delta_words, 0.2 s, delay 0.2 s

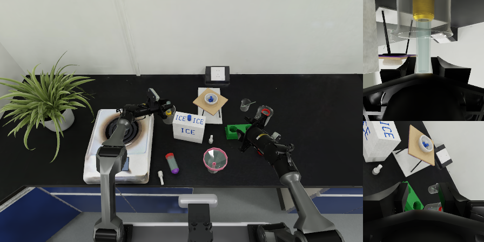R 238 735 487, -24 52 82, 50 -67 56, 45. L -82 861 710, 79 33 52, -55 -1 84, 22. Camera 998, -1 82 57, 100 2 0

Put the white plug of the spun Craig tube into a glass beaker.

R right 0 tipaway 0 open 1 L right 4 up 6 near 7 cw 2 tipright 1 open 13
